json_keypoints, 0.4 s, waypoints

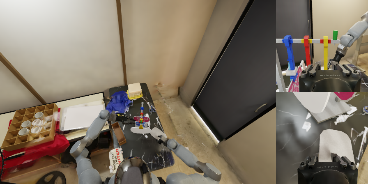R 489 -241 15, 53 32 -79, 74 -63 24, 35. L 537 9 297, -8 -96 -27, -100 8 1, 31. Camera -47 -12 1398, 66 -1 -75, -1 -100 1
{"right": {"points": [424.9, -279.1, 109.5, 468.2, -223.9, 8.3, 508.8, -258.6, 21.7]}, "left": {"points": [546.1, 123.7, 329.8, 511.6, 10.5, 297.5, 562.3, 6.6, 296.8]}}

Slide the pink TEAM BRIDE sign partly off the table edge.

{"right": {"points": [434.5, -301.7, 106.6, 475.8, -247.1, 4.4, 516.7, -279.7, 17.8]}, "left": {"points": [546.0, 123.4, 330.0, 511.1, 10.3, 297.4, 562.7, 6.4, 296.8]}}
